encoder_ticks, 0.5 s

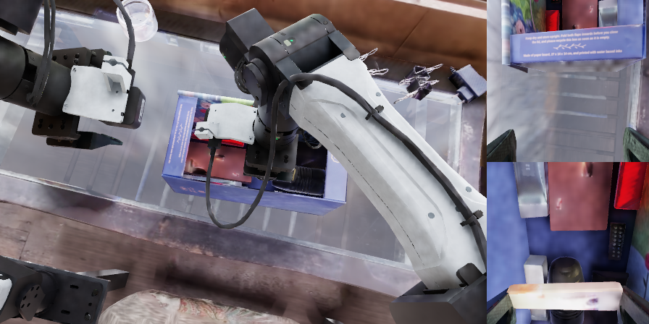R joints 44 126 118 -85 -4 -50, 288 -13 115, -9 1 -100, 99 8 -9, 70. L joints -10 81 77 -71 22 75, 273 199 201, 18 -41 -90, -98 -8 -16, 71. Camera 124 4 625, 28 3 -96, 21 -98 3
2552,3486,3394,1079,2003,1476,70,1934,2965,2923,1244,2294,2896,71

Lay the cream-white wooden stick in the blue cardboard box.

2540,3557,3288,1184,1966,1455,64,1934,2965,2923,1244,2294,2896,71
